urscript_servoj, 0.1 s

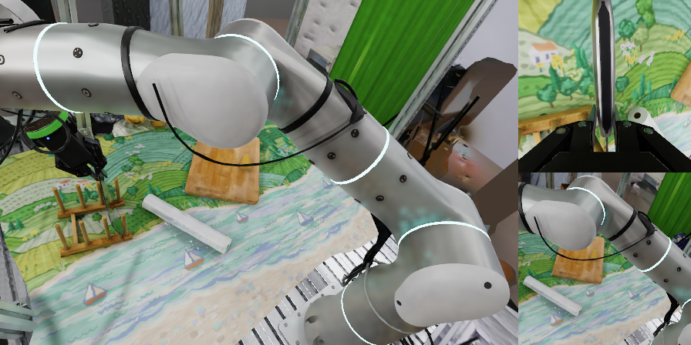R joints 43 -66 0 44 -11 -4 51, 636 340 84, -14 -40 -91, -9 -91 41, 19. Camera 33 411 730, 48 -53 -70, -55 -80 23
servoj([0.7477, -1.1447, -0.0044, 0.7648, -0.1851, -0.0761, 0.8896])
rq_move(205)

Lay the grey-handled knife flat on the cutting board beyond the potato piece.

servoj([0.7479, -1.1346, -0.0039, 0.7554, -0.1857, -0.0966, 0.8867])
rq_move(255)
